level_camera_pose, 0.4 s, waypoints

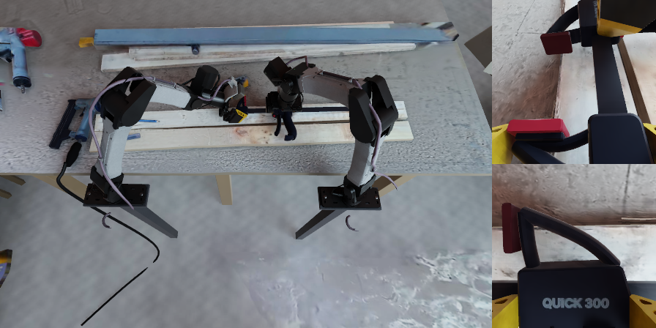R 150 854 585, 0 97 25, 100 -1 6, 69. L 7 872 608, 89 45 5, 6 -1 -100, 82. Camera 924, 2 92 39, 100 -2 0
R537713396500597525600499506069 L502718402589545505506499400082

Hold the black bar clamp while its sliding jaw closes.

R522716396500597525600499505029 L502720402589545505506499400041
